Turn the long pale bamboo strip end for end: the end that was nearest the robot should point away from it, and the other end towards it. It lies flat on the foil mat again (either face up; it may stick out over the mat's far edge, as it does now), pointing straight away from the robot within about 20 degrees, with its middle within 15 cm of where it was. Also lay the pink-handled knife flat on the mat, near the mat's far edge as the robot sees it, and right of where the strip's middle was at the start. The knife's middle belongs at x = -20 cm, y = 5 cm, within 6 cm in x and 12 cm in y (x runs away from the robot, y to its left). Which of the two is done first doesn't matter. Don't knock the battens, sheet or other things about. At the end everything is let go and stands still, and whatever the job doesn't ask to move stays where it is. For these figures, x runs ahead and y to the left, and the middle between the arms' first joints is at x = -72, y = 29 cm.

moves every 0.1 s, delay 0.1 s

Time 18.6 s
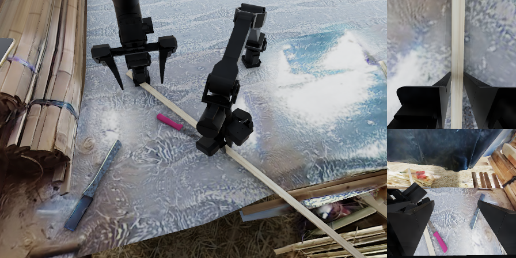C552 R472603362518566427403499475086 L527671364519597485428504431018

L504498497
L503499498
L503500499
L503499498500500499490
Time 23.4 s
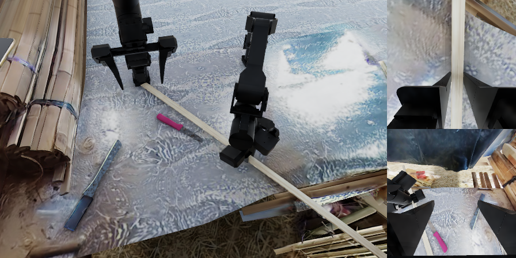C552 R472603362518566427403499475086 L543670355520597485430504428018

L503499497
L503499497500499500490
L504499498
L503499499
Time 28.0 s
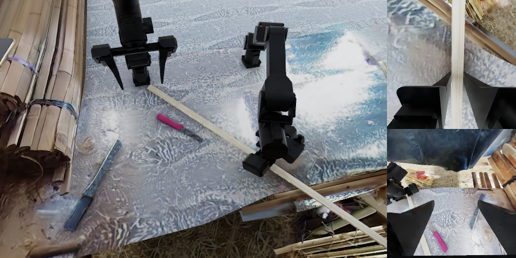C552 R472603362518566427403499475086 L557667348521597486433504426018

L504457495491497497490
L505447495488497497490
L505443498486497497490
L501441500485499497490
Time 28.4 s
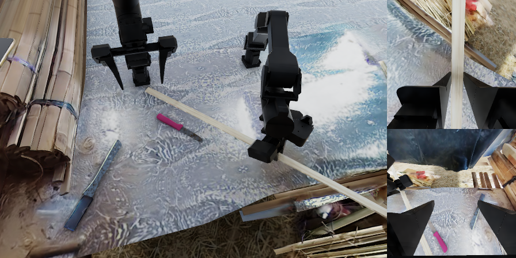C552 R472603362518566427403499475086 L559649346526593473435496424018

L499442502485501497490
L496442505485504497490
L495442508486505497490
L492443510486508496490
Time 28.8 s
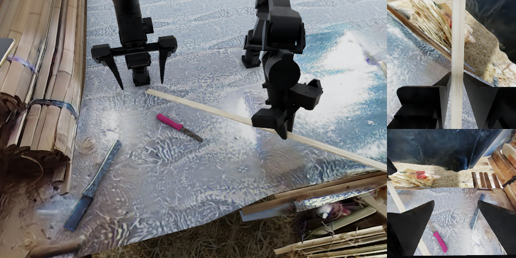C552 R472603362518566427403499475086 L558626346528584454433482428018

L489444511487510496490
L485446513488513495490
L484448515489515495490
L482454516490516494490
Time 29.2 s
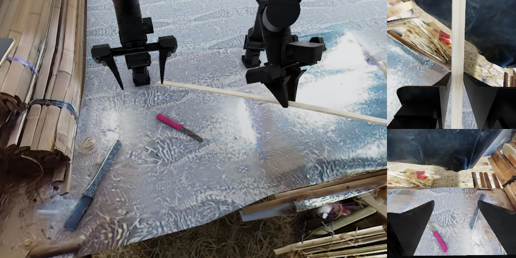C552 R472603362518566427403499475086 L554606350524574438424475440018

L481458515491517493490
L481465514493517492490
L480468514494517492490
L481471513494517492490
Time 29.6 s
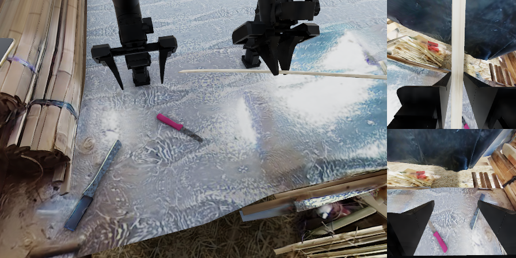C552 R472603362518566427403499475086 L545587356512564424408477467018

L480475513494517492490
L480477513494517491490
L480479513495517491490
L480481512495517491490
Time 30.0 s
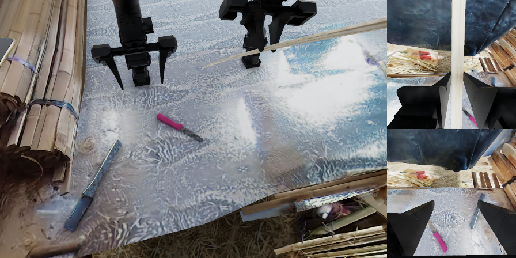C552 R472603362518566427403499475086 L538578360501557418402485489018

L481481512494517491490
L483484511495515491490
L485488509496513492490
L489491507496509495490
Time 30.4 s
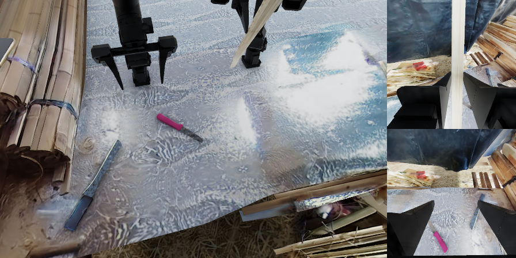C552 R472603362518566427403499475086 L530571365487553416401497513018

L492494505497507496490
L495497502499504498490
L499498501
hold
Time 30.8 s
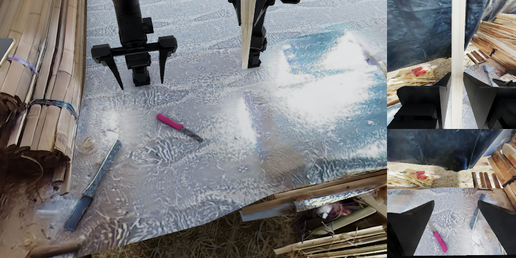C552 R472603362518566427403499475086 L527568367481550416403504524018

hold
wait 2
L500501499
L502503499500500498490
L504504498501501495490
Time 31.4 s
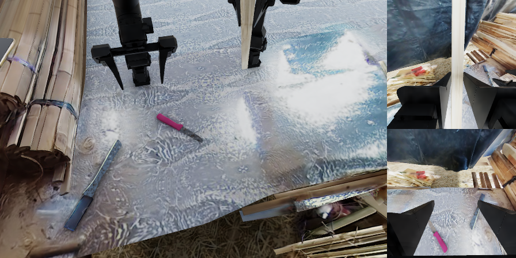C552 R472603362518566427403499475086 L527568367481551416403504524018

L506506498501503493490
L507508497501504491490
L509512495502505489490
L510513495503506487490
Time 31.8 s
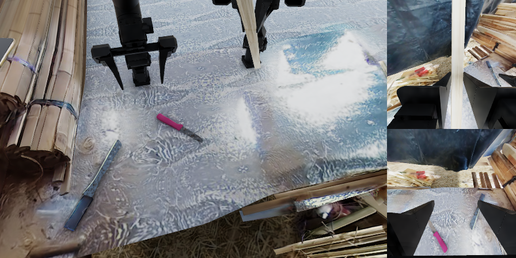C552 R472603362518566427403499475086 L529571366483554417405513528018

L512513495503507485490
L513515495503508484490
L515518495504509483490
L516520495505510482490
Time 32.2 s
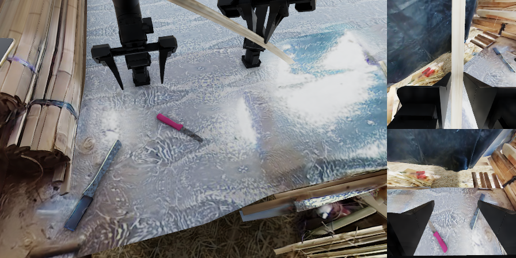C552 R472603362518566427403499475086 L534577364486561422413530539018

L518520495505511482490
L519519496505512482490
L520520497505513482490
L520521497506514481490
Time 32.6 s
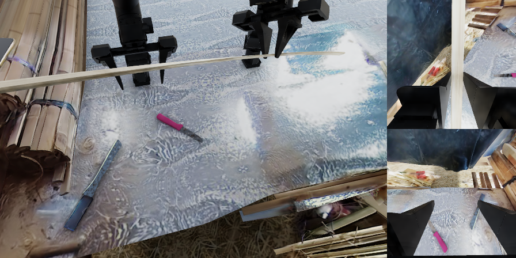C552 R472603362518566427403499475086 L541583363489568428427544552018

L521521498506515482490
L521522499507516483490
L522521500507517484490
L522520502507518484490
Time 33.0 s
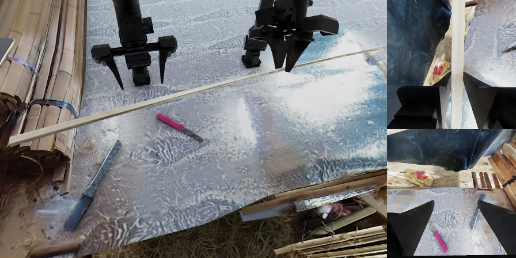C552 R472603362518566427403499475086 L551593362491578438456553572018

L522519503506518485490
L522520503507518486490
L521520503507518488490
L521518504506518489490
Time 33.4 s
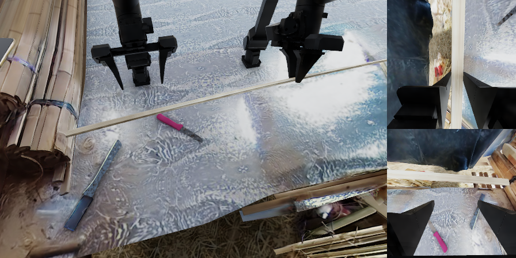C552 R472603362518566427403499475086 L559600363492584446483552584018

L520517505506519490490
L519517506506518491490
L517516506505518492490
L517514507505517493490
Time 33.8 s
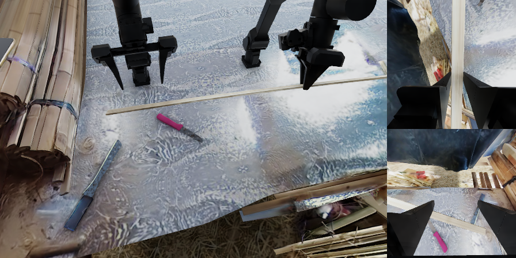C552 R472603362518566427403499475086 L568608366490590458515543589018

L516514507505516494490
L514512507504515495490
L513511506503514496490
L512510506503513497490
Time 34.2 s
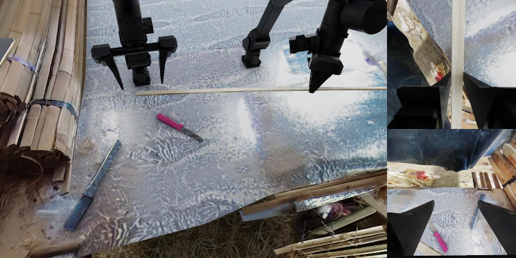C552 R472603362518566427403499475086 L573612368488593465535537586018

L510509506503512498490
L508507505502510498490
L507506504501509499490
L506505503501507499490
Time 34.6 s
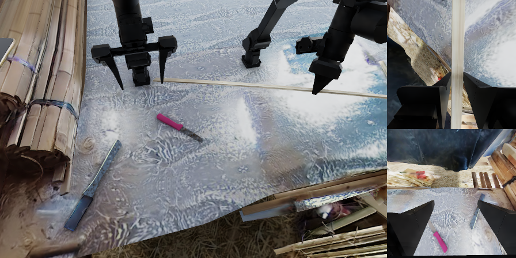C552 R472603362518566427403499475086 L578616371485594470549533581018

L504504503501505499490
L502503502501503500490
hold
hold
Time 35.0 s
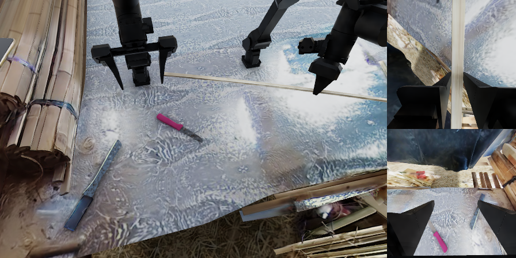C552 R472603362518566427403499475086 L579617372484595472555532577018

hold
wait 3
L492511497503504499490
L471540490511515497490
L444577488521529494490
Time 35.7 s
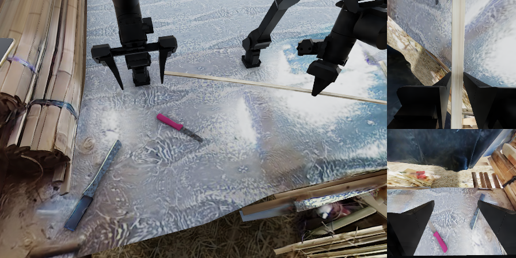C552 R472603362518566427403499475086 L577621371483596476559529575018

L425600496527538492490
L422603511528541491490
L434587520524536491490
L460556519515524494490
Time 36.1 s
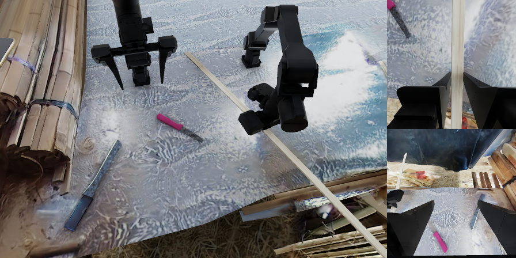C552 R472603362518566427403499475086 L549658372491598518592501540018

L485523509506510497490
L499504502
hold
hold
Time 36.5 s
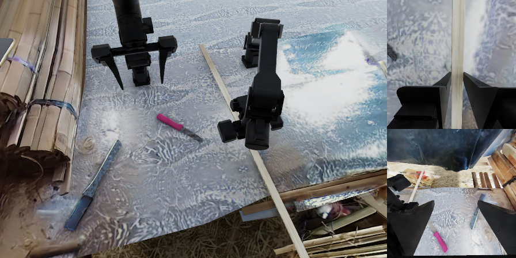C552 R472603362518566427403499475086 L542667376498596527597494525018

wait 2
L501502500
L501504500
L501504500
L500504500
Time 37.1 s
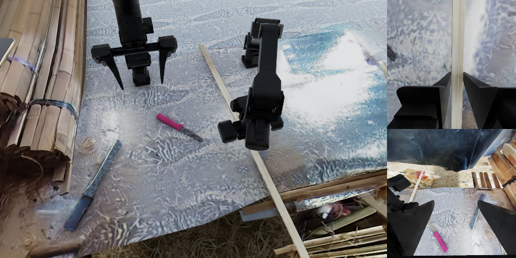C552 R472603362518566427403499475086 L542668376499596527596494526018

L500505500
L500504499
L500505500
L500505500
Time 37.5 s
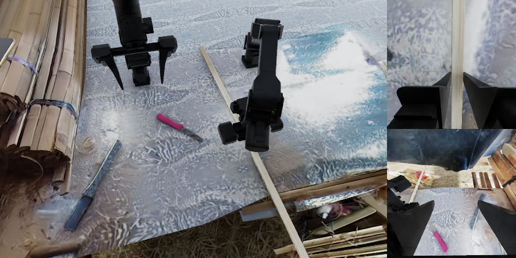C552 R472603362518566427403499475086 L542670376499596527596494526018

L500505500
L500505500
L500505500
L500505500
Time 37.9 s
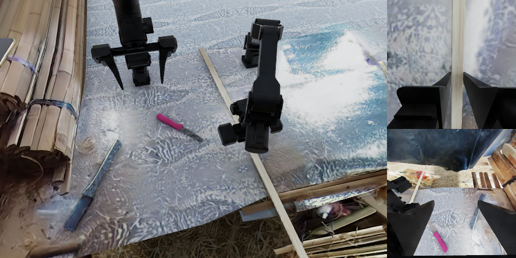C552 R472603362518566427403499475086 L542671376498596527596494526018

L499505500
L499505500
L500506500
L500500500
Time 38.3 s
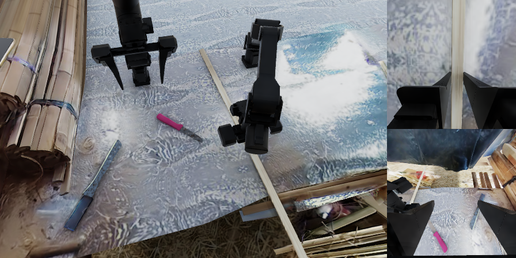C552 R472603362518566427403499475086 L542672376499596527596494526018

L500500500500500500490
hold
hold
hold
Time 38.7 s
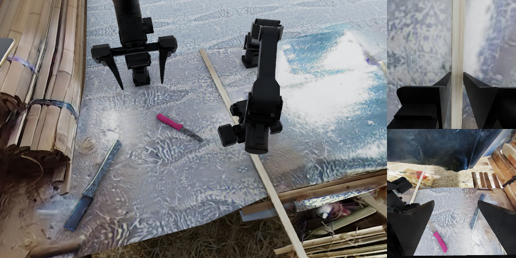C552 R472603362518566427403499475086 L542672376499596527596494526018

L500500500
L500498500
L500498500500500500531
L500498500500500500531
L500496500500500500527
L500493499500500500506
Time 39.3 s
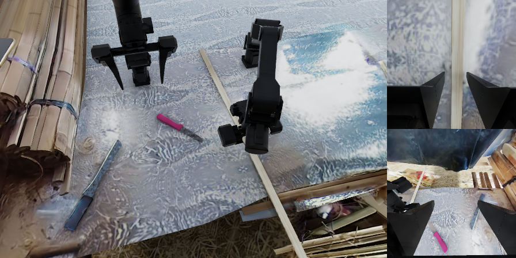C552 R472603362518566427403499475086 L542672375498596527596495526046

L501478502498500500500
L501465506496500499500
L502458510491500499500
L503460514488500498500
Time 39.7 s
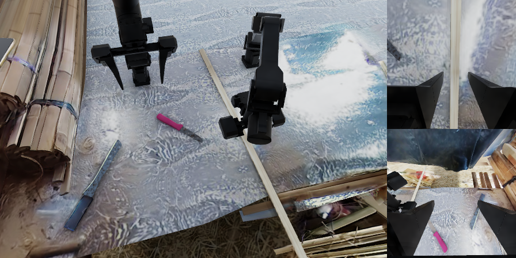C552 R472603362518566427403499475086 L543662377499597523596495526048

L503469516491500499500
L503477514494500499500
L501488508497500499500
L500495503
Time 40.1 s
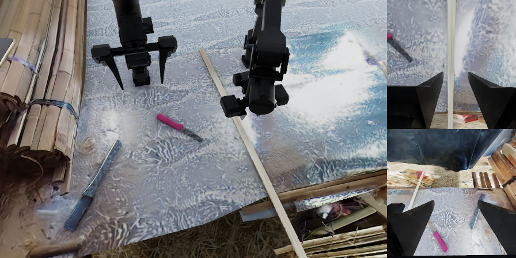C552 R472603362518566427403499475086 L544651382500599512596497526048

hold
hold
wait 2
R505516501504496503500
R517558508514486511500
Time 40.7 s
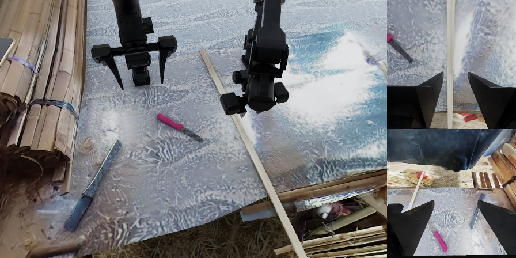C552 R472604362518566427403499474086 L543650382501599511596496526048

R528605524526474519500
R529631548534465523500
R520626567536462522500
R508601572532465518500
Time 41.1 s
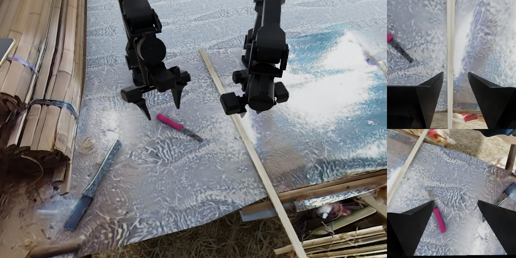C552 R482644376519592465421493439086 L543650382501599511596496526048

R500561552521477511500
R499524523508491504500
R500504504
hold
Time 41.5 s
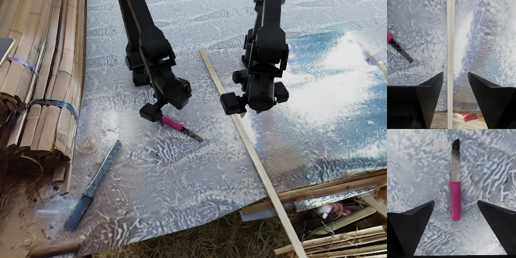C552 R482665393513599493442502419086 L543650382501599511596496526048

hold
hold
R499501499500499500461
R499503499500499500461
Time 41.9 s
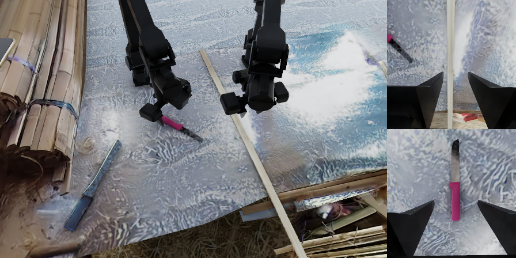C552 R482665393513599493441502419086 L543650382501599511596496526048

R499504499500499500476
R499506500
R500505499500499500508
R500505500
